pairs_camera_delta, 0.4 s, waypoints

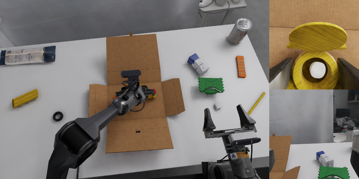R 295 70 669, -12 -91 39, 99 -10 8, 105. L 1 10 923, -1 -4 100, 100 -7 1, 58. Camera 875, -3 -43 -90

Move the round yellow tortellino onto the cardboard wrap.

R: position x=+0 y=+0 z=+0 | L: position x=+1 y=+6 z=+10 rotation rx=-0.1 ry=-0.1 rz=-0.2 grip=-41
